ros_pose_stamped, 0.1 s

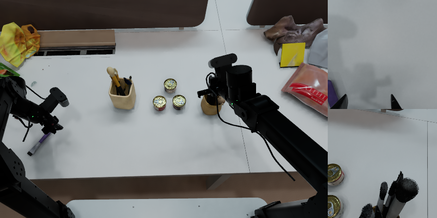R 435 -168 189, 79 20 -58, 26 -97 2, 6. L 321 377 88, 5 -30 -95, -70 -69 18, 39. Camera -10 7 849, 45 0 -89, -1 -100 0
right_pose: {position: {x: 0.4345, y: -0.1677, z: 0.1886}, orientation: {x: -0.881, y: -0.120, z: -0.455, w: 0.050}}
right_gripper: {position: 0.0057}
left_pose: {position: {x: 0.3214, y: 0.3766, z: 0.0878}, orientation: {x: 0.916, y: -0.371, z: 0.081, w: 0.132}}
left_gripper: {position: 0.0388}

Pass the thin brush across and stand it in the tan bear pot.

right_pose: {position: {x: 0.4341, y: -0.1632, z: 0.1680}, orientation: {x: -0.893, y: -0.126, z: -0.429, w: 0.050}}
right_gripper: {position: 0.0021}
left_pose: {position: {x: 0.3219, y: 0.4045, z: 0.0779}, orientation: {x: 0.930, y: -0.353, z: 0.056, w: 0.090}}
left_gripper: {position: 0.0398}
